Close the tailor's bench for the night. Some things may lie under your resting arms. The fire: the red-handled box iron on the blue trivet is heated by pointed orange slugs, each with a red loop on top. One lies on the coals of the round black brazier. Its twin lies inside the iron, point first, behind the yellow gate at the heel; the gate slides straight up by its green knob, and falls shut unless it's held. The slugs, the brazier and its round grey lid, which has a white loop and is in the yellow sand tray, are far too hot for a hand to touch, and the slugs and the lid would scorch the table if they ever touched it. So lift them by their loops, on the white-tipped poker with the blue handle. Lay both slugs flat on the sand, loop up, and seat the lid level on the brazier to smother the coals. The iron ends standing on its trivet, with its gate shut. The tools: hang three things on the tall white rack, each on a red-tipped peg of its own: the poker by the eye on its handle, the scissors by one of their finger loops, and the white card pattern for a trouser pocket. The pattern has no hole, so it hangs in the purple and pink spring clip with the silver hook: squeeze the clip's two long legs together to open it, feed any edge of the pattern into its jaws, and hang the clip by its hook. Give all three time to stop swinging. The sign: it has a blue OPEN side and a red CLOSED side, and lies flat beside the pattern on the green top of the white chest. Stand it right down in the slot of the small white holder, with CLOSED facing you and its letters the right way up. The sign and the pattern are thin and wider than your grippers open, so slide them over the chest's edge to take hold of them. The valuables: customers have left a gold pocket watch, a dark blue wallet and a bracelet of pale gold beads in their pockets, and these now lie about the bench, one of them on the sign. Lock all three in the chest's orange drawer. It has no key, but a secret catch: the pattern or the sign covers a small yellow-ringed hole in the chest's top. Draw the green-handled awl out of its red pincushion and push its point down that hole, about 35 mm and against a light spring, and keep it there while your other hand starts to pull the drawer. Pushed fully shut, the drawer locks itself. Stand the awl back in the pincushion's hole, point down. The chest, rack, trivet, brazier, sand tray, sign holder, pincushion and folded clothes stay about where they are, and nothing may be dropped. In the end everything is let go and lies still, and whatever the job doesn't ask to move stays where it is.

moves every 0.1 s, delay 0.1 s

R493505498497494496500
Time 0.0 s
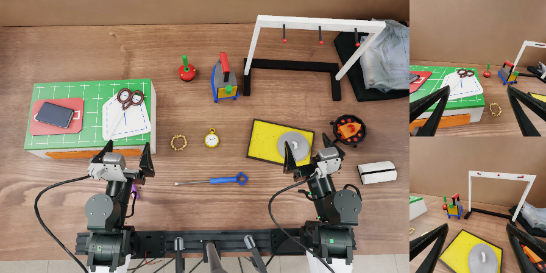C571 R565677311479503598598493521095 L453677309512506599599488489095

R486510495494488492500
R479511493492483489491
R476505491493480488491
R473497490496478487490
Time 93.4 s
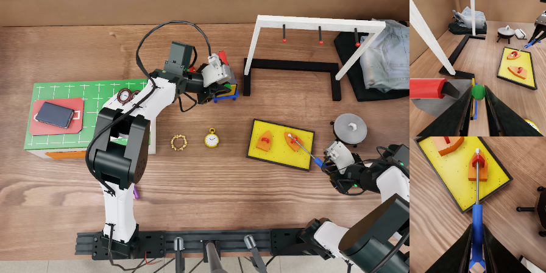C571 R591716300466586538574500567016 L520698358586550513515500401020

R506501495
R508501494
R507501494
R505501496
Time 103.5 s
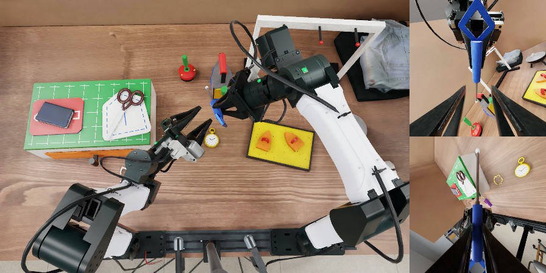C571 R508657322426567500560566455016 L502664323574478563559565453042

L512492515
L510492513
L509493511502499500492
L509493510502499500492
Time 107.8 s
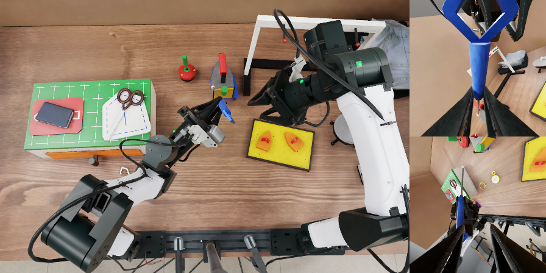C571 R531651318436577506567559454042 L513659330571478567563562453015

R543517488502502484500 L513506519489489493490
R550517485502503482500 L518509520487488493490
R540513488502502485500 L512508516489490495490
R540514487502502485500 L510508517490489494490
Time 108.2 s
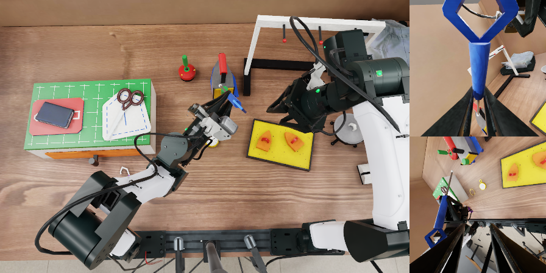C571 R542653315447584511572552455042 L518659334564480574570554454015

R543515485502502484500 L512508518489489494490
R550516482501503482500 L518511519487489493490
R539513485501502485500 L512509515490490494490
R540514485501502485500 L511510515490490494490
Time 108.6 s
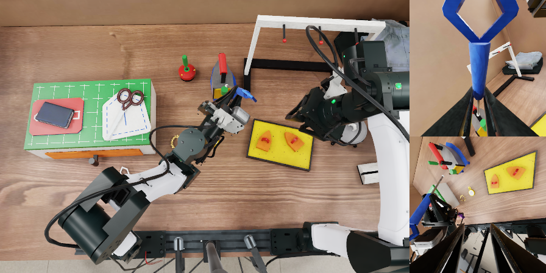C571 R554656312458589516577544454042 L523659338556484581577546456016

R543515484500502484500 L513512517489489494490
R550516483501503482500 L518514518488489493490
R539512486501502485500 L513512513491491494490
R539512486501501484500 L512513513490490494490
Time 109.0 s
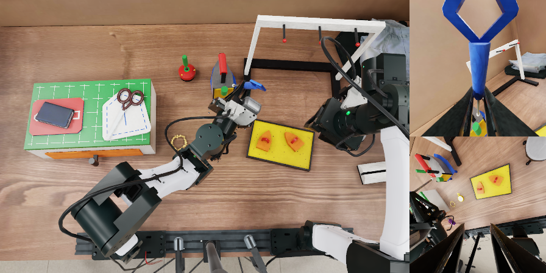C571 R565659308471594520581535452042 L528661342547488587584537460016

R543513486501502484500 L514515515489490494490
R550515483501503482500 L519515516489489493490
R539512485500502485500 L514514512491491494490
R538512485499501485500 L513515511491491494490
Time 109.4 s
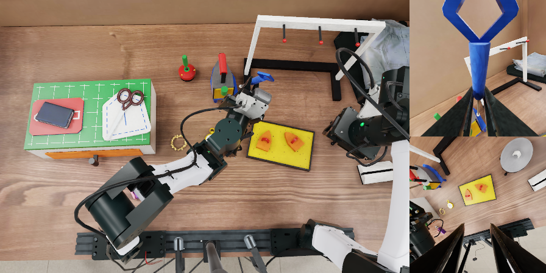C571 R577661305484596524583527451042 L533663346538494592589529465016

R542513484500502484500 L515517513490490493490
R548515482500503482500 L519518514489489493490
R537512483498501486500 L514517510491491494490
R537512482498501486500 L513516511492491493490
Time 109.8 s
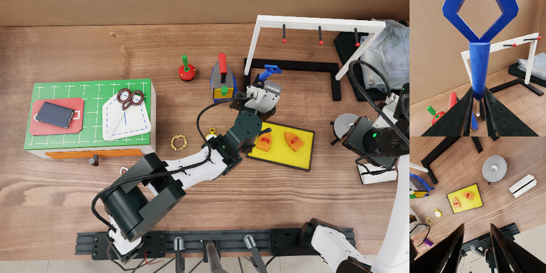C571 R588664302498596529584517449042 L538666349530501595593521471016

R541513482498502485500 L515518513491490493490
R546514479499502483500 L519522514489490493490
R534512482497501486500 L515519509491492494490
R519509485496500492500 L516520510491490491490
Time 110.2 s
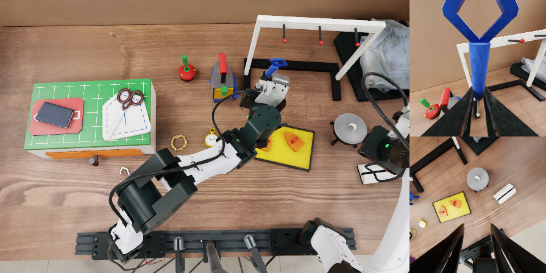C571 R600666299512594532584508447042 L543670353521509597596514477016

R509507490495500496500 L519522512490489491490
R507506492496501497500 L520525512490489491490
R506506492496501498500 L514521514493491492490
R506506493497501498500 L507515515496493494490
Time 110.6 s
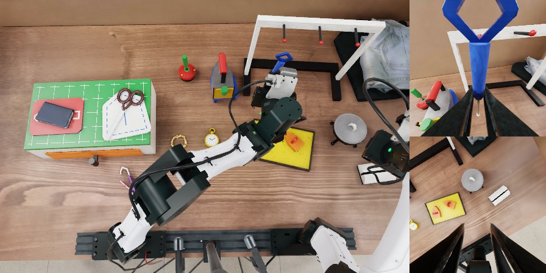C571 R602667298515594532585504448042 L549675357513517598599506485016

R505506493497502498500 L504511515498494496490
R504505494497501498500 L502512514498496498490
R503502496 L501514513498497500490
R502501498 L499516513497497501490
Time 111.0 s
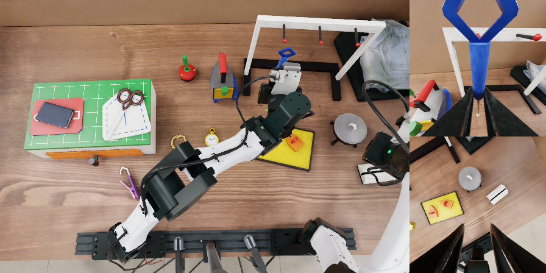C571 R604668297517594529585501447042 L552675360511518598599500489016

L499515514497497501490
L499515514497497501490
L500514513497497501490
L499514510498498501490
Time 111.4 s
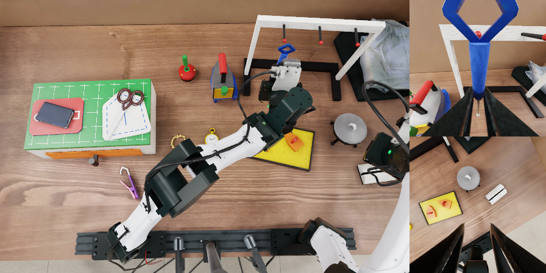C571 R604668296518594528585500447042 L552676363510519598600499490016

L498514507
L498514505
L498514505
L498514505498499502490
L498514505498499502490
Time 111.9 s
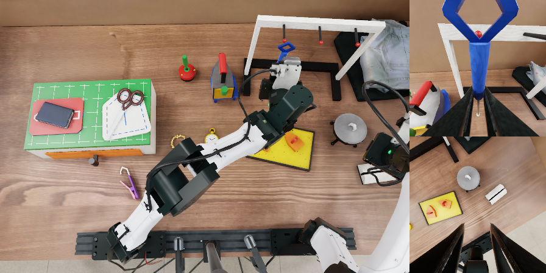C571 R604668296518594528585500447042 L552676364509520598600499491016

L499512504
L500507503
L500502501
L500499500
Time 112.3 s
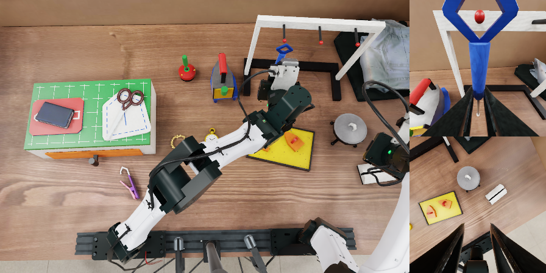C571 R604668296518594528585500447042 L552679365508521597600500492016

hold
hold
L500499507499499500490
L501499513497499501490
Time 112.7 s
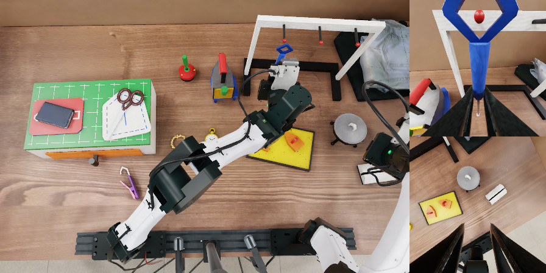C571 R604668296518594528585500447042 L552679365508522597600501492016

L501500519
L502502519
L503504513
L503505511
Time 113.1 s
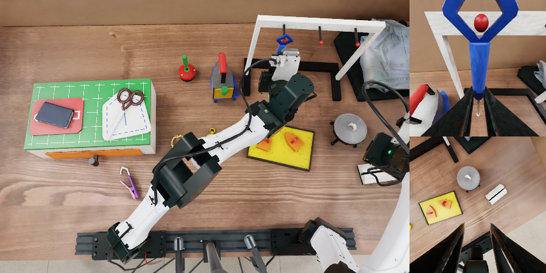C571 R604668296518594528585500447042 L552678371506523597600501494016

L502504510
L502504509
L502505508
L503508506
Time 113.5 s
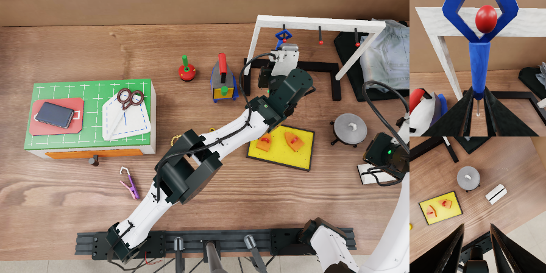C571 R604668296518594528585500447042 L552679374506523597600500494016

L503510503
L503511501
L503509501
L502506500
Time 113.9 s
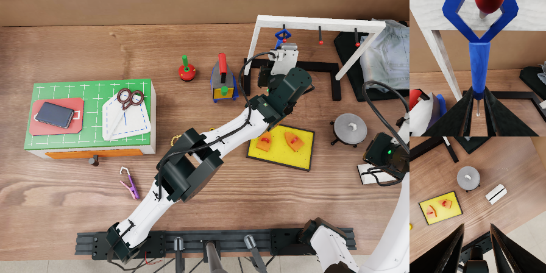C571 R604668296518594528585500447042 L552681375506524597600500494016

L502504500
L502502500
L502503500
L502502500
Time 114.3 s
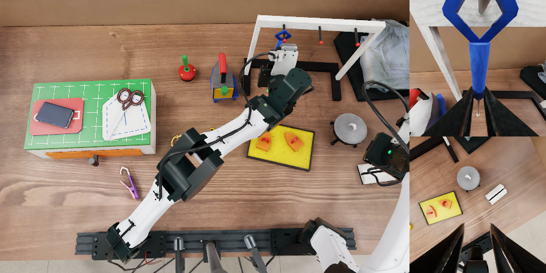C571 R604668296518594528585500447042 L552681375506524597600500494016

L501503500
L501504500
L500504500
L500504500
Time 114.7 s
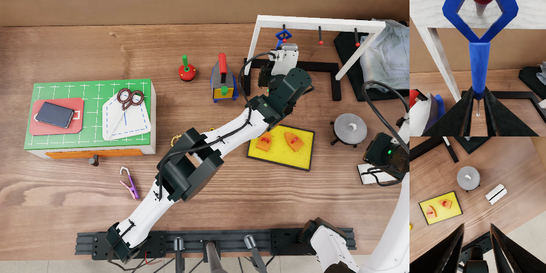C571 R604668296518594528585500447042 L553681376507524597600500493016

L499503500
hold
hold
hold
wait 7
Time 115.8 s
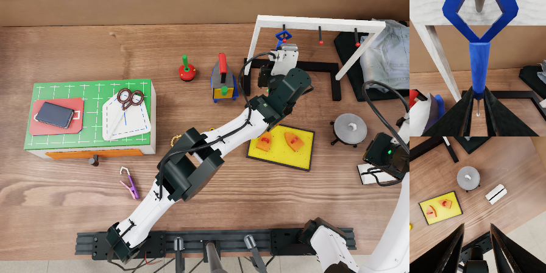C571 R604668296518594528585500447042 L553681376507524597600501493016

hold
hold
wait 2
L500499500500500500515
L500499500500500500515
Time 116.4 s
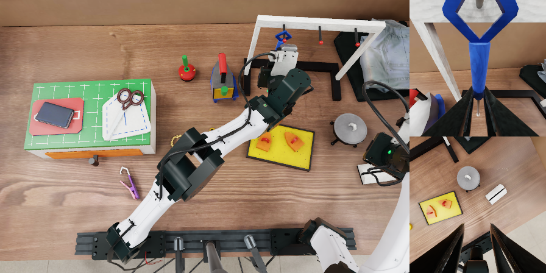C571 R604668296518594528585500447042 L553682376507524597600501493016

L500499500500500500512
hold
hold
hold
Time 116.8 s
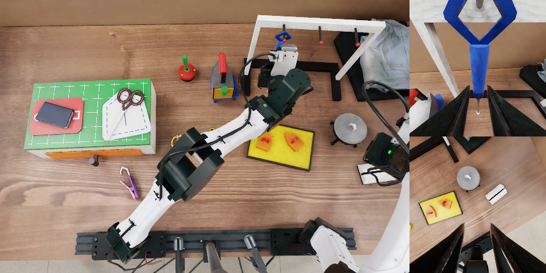C571 R604668296518594528585500447042 L553682376507524597600501493029

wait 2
L501496486
L502494473
L495488462499500500500
L492471456500501497500
L491460458502500494500
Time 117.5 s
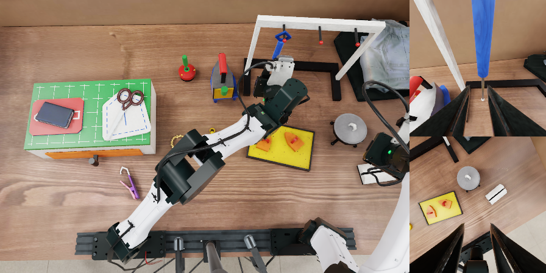C571 R604668296518594528585500447042 L550689369506530595599507492029

L479463472499500494500
L467475483495500496500
L460485488491501498500
L469486494493501497500
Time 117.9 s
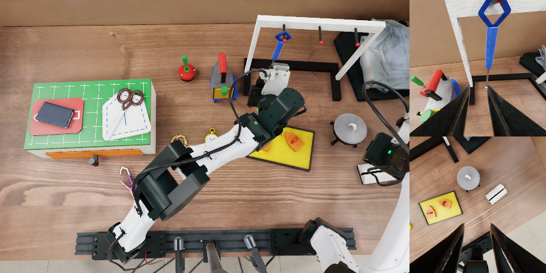C571 R604668296518594528585500447042 L543682359507534594599507490029

L469485495493502496505
L469487491492504497505
L463489489490504498500
L474486493494503496500
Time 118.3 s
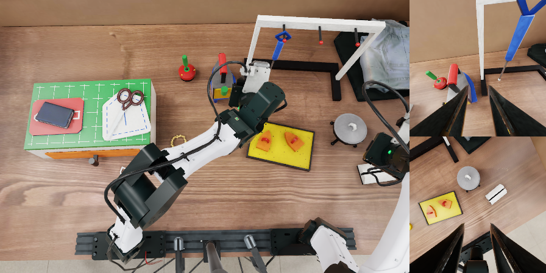C571 R604668296518594528585500447042 L530683358507545589599508488033

L475486492493503496500
L471491489491504498500
L463492488489504499500
L474488492494504497500
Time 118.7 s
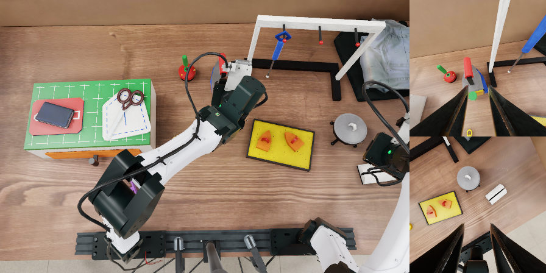C571 R604668296518594528585500447042 L519682355507554584599508486033

L476487492494505497500
L472492489491506499500
L463493488489506501500
L475490492494505499500
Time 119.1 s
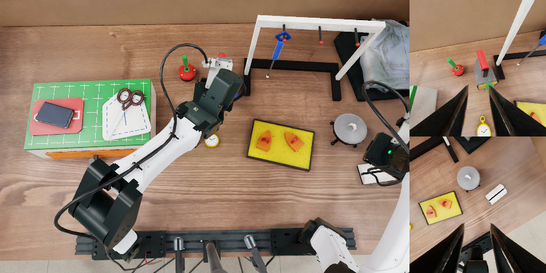C571 R604668296518594528585500447042 L507682353509564577598507483033

L478489491494506499505
L473494488491506500505
L464494488490506501500
L475490492494505499500
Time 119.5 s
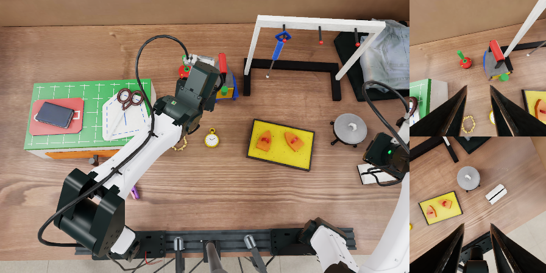C571 R604668296518594528585500447042 L496682351509572569598506480038

L477490491494506499500
L474492489492507500500
L465490490491507500500
L478484495496506499500
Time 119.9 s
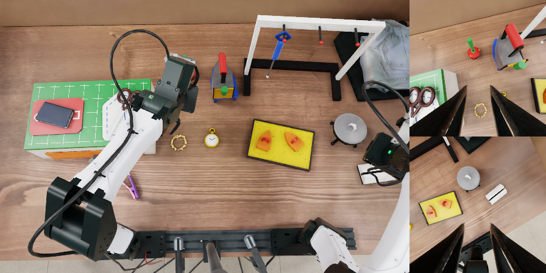C571 R604668296518594528585500447042 L483684347508581558597506478038

L481479497498507498500
L477477497497507499500
L467478496495507499500
L478477500499506499500
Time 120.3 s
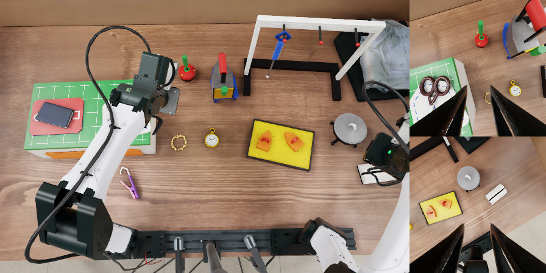C571 R604668296518594528585500447042 L472685344508588547597505475038

L480479500499507499500
L476481497496507500500
L466483497494507500500
L477486502497506500500
